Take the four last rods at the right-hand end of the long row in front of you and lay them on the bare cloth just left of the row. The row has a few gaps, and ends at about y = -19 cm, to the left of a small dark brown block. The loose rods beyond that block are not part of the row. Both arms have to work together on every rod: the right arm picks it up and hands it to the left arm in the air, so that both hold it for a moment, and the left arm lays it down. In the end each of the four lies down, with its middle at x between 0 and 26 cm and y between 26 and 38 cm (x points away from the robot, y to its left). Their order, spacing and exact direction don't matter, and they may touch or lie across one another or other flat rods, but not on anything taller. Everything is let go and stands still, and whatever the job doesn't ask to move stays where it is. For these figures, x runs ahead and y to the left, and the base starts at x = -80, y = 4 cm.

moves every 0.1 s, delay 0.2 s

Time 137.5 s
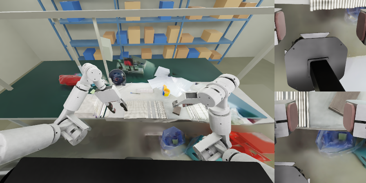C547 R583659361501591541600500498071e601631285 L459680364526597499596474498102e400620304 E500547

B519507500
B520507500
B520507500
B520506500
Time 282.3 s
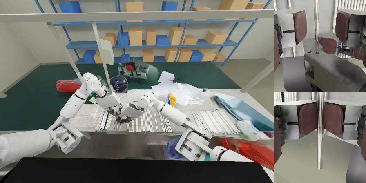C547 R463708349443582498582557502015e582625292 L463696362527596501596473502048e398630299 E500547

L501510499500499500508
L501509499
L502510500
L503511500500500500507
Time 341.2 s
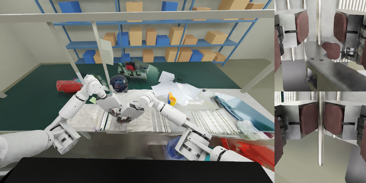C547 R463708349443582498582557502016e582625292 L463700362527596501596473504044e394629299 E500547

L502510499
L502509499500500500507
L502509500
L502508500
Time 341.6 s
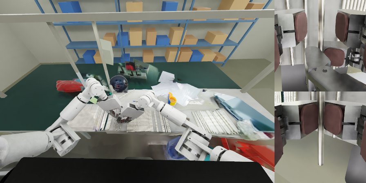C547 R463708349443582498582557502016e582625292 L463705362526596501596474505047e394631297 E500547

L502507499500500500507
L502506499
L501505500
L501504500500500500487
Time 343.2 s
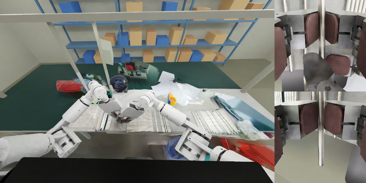C547 R462708349443582498582557503016e582625292 L464710362526597501597474504019e396633295 E500547

hold
hold
hold
hold
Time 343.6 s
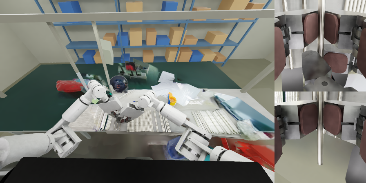C547 R462708349442582498582558503016e582625292 L464709362526597501597474504019e396632295 E500547

R500500500500500500521
R500500500500500500521
R500499500500500500517
R501499500500500500509e513495510
R510486500e525495514
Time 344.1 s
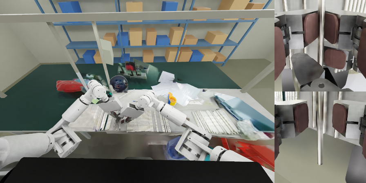C547 R462708349443582498582558503041e582625292 L464709362526597501596474504019e396632295 E500547

R523474503
R530469501503501494516
R538471500505503487518
R538471498506502485505e511477524
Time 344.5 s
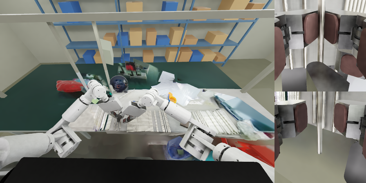C547 R469701349445583499583555503051e589623296 L464709362526597501596474504019e396632296 E500547

R537471497506501484500e507471526
R542473499506501483540
R539472497506502484540
R520484497503501492514
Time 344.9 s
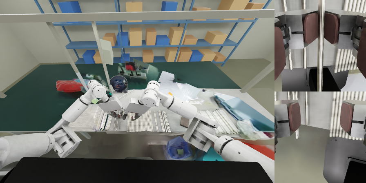C547 R486689349465593507594535502075e592616303 L464709362526597501596474504019e396632296 E500547

R503496497
R500502496
R500502496
R500502496
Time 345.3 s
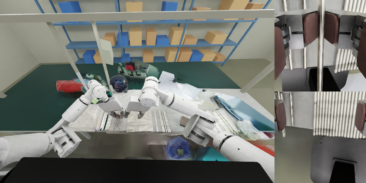C547 R493683350475596512597525502101e590611307 L464709362526597501596474504019e396632296 E500547

R500502496
R500501498
hold
hold
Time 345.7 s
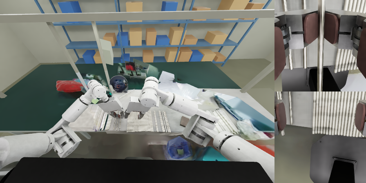C547 R494683349475596511597525502101e590611307 L464709362526597501596474504019e396632296 E500547

hold
L500505502499501504500
L502511504499501508500
L504512505500501509500
L503507503500501505500
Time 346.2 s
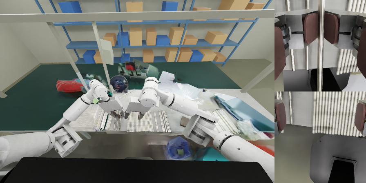C547 R493683349475596511597525502101e590611307 L464710363522598500597478505019e397631297 E500547

L503507503500501505500
L502511504499501508500
L504512504499501509500
L504506504500501505500
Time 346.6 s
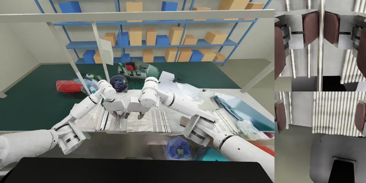C547 R493683349475596511597525502101e590611307 L464715364512599500599488504019e403628301 E500547

L502507503500501505500
L501511502500500506500
L502509501500500504500e503492508
L501505500e495494506
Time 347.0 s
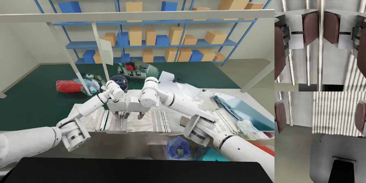C547 R494683349475596511597525502101e590611307 L465719365503600499600497503019e410625304 E500547

L498502501500500500505
L499500500500500500505
L499500500500500500508
L500500500500500500509
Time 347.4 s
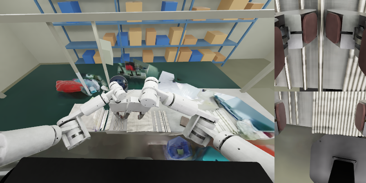C547 R494683349475596511597525502101e590611307 L466720366501600499600499503022e411623306 E500547

L500499500
hold
L500489500500500500506
L500479500500500500505e496492508
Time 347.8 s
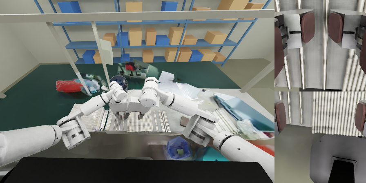C547 R494683349475596511597525502101e590611307 L467720366501600500600499503029e410622306 E500547

L496468502502500500540e489494506
L490462502504500500540
L488461501505500500540
L488461501505501500530
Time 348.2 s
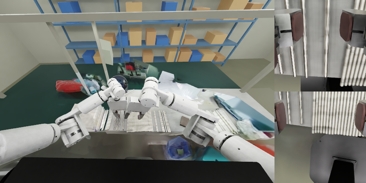C547 R494683349475596511597525502101e590611307 L466713365501600500600499503060e409621308 E500547

L488461501505501500513
L489461501505500500500
L494478501503500500500
L499494501
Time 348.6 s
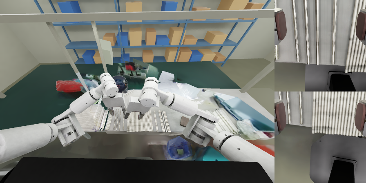C547 R494683349475596511597525502101e590611307 L460695365500600508600500502102e404620308 E500547

hold
hold
hold
hold
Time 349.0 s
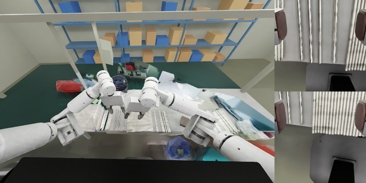C547 R494683349475596511597525502101e590611307 L459690366500599510600500502102e403620309 E500547

hold
hold
hold
hold
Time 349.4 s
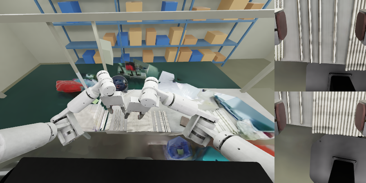C547 R494683349475596511597525502101e590611307 L459690366500599510600500502102e403620309 E500547

hold
hold
hold
hold
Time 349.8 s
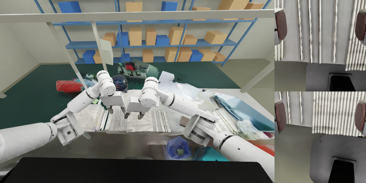C547 R494683349475596511597525502101e590611307 L459690366500599510600500502102e403620309 E500547

hold
hold
hold
hold
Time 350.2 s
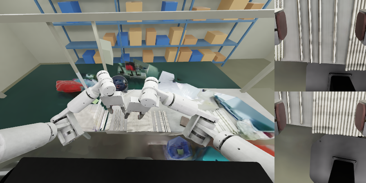C547 R494683349475596511597525502101e590611307 L459690366500599510600500502102e403620309 E500547

done
